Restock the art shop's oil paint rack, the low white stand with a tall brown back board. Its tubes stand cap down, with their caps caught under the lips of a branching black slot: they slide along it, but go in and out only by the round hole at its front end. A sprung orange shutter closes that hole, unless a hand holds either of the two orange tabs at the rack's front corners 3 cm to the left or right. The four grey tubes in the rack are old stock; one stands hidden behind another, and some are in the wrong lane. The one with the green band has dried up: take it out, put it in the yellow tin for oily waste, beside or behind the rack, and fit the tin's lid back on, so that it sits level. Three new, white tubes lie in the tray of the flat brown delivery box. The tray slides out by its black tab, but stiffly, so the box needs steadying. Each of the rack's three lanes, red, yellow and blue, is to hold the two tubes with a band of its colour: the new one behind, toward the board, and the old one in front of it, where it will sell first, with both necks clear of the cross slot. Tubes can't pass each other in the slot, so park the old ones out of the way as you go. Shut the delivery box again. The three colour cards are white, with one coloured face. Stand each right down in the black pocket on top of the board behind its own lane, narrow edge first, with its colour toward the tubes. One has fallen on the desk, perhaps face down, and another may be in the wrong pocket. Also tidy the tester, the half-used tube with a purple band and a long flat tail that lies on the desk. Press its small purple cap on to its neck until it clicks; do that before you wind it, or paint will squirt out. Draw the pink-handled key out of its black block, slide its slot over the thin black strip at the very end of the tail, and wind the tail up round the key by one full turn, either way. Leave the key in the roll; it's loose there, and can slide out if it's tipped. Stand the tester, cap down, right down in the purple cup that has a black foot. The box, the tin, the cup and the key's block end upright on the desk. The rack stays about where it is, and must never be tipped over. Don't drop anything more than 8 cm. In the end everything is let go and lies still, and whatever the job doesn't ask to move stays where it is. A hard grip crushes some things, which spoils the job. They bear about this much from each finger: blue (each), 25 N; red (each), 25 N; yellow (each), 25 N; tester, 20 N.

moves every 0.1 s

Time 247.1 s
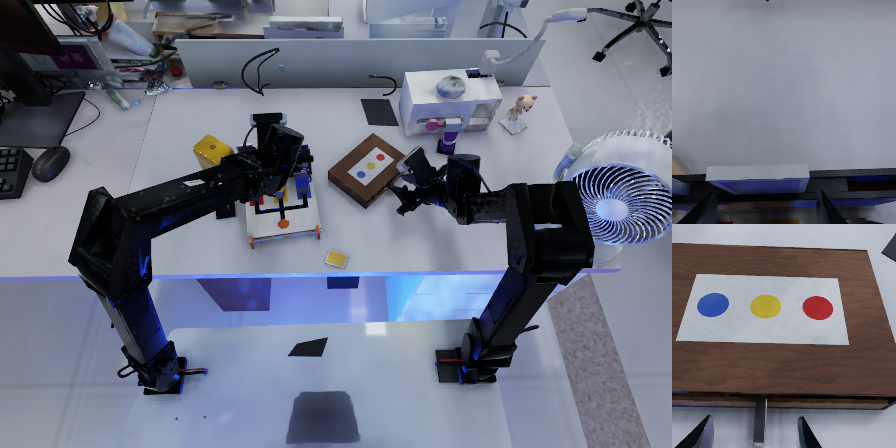C561 R542696385440554559570499572040 L470675390486562577599504515047

R498498500 L500479512508497496500
R498498500 L499480512508497496500
R497498500 L499480512508497496500
R498498500 L498482510507497497500
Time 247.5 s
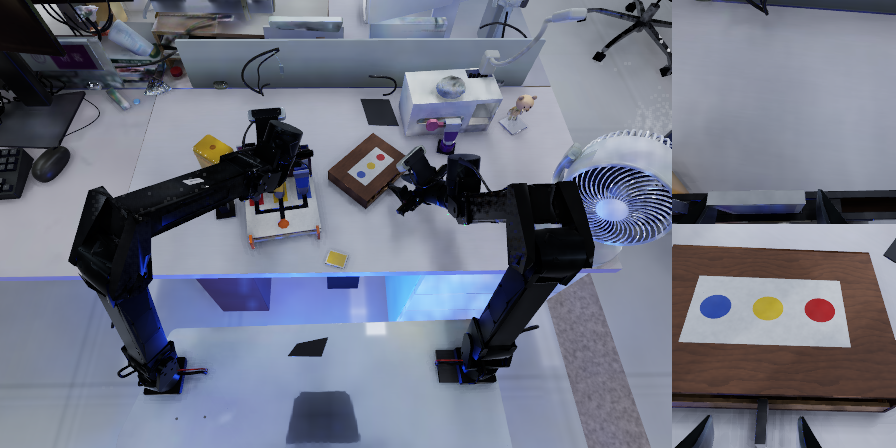C561 R542695385439554558569499572040 L470673392487560579599501516047

L498488504504498499500
L500494500
L500496500
L500497500
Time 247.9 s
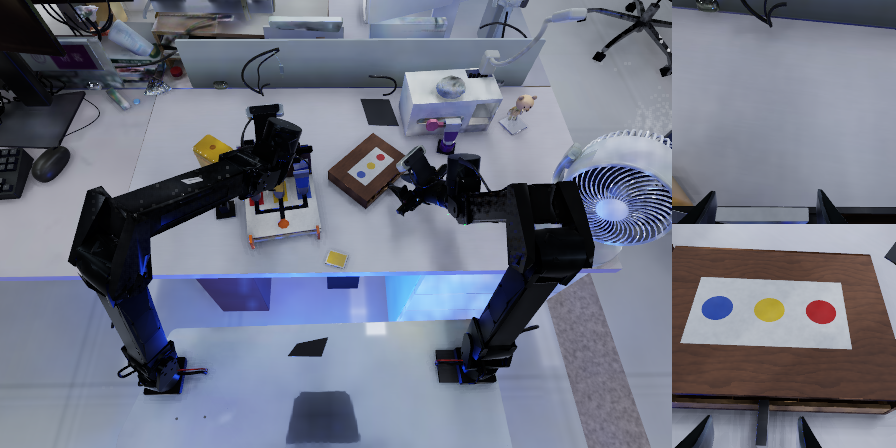C561 R542695385439554558569499573040 L469671393485557581598500518047

L500498500
hold
hold
hold
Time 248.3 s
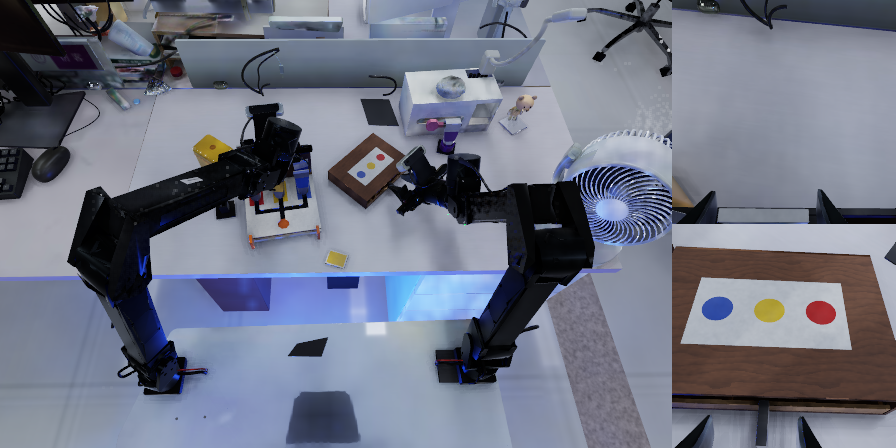C561 R542695385439554558568499573040 L469671394485557581598500518047

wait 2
L500500500500500500492
L500500500500500500492
L500500500500500500484
L500500500500500500484
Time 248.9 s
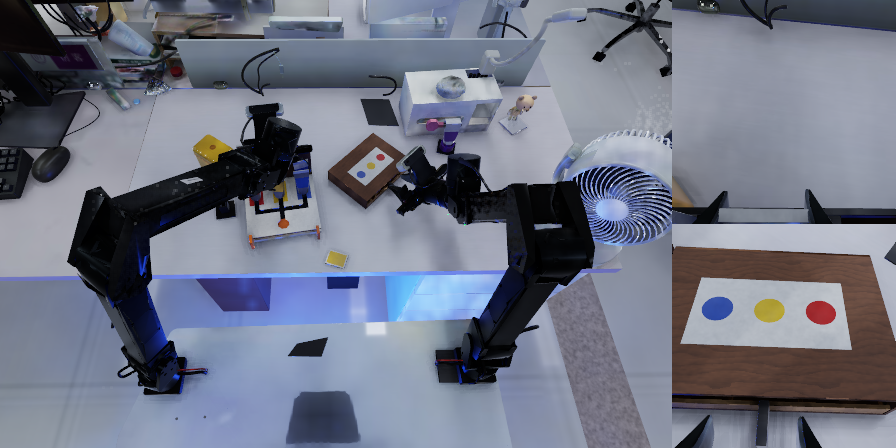C561 R542695385439554558568499573040 L469671394485557581598500518035

L500500499500500500484
L500500499500500500492
L500500500500500500492
L500496500500500500492
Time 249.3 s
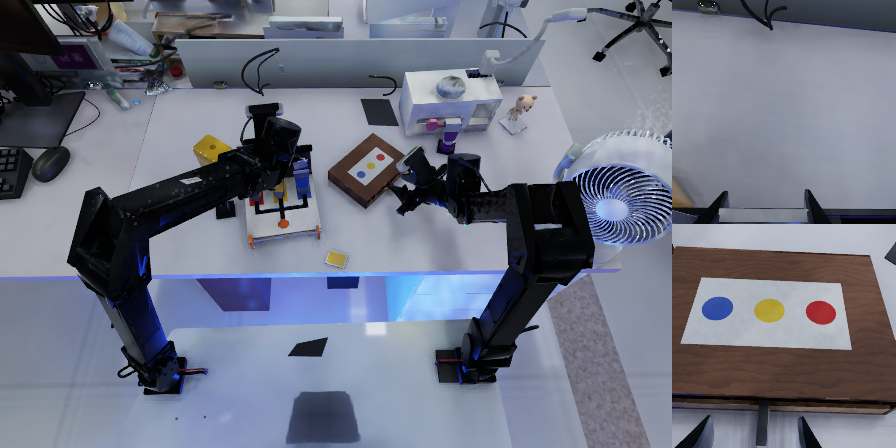C561 R542695385439554558568499573040 L469670394485557581598500518035

L500492500
L500486500
L500483499
L506483499495501502490
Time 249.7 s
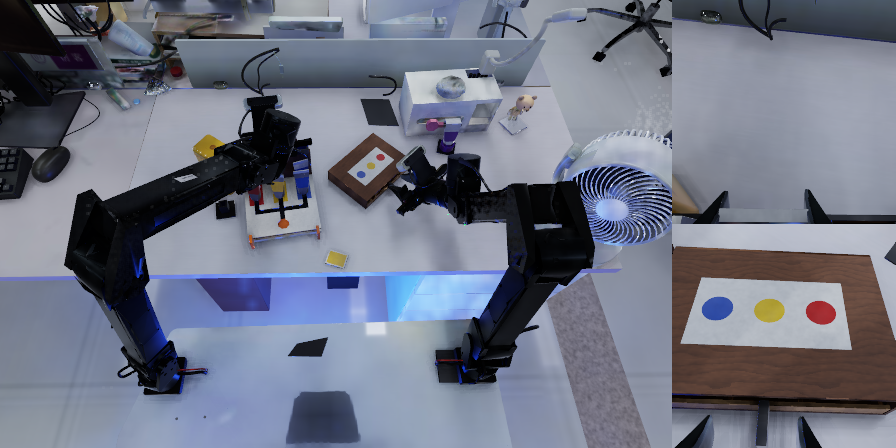C561 R542695385439554558568499573040 L470664394486557581598500518035

L512485500489501505490
L520492499483502507490
L523502496480502509490
L515508494485502506490
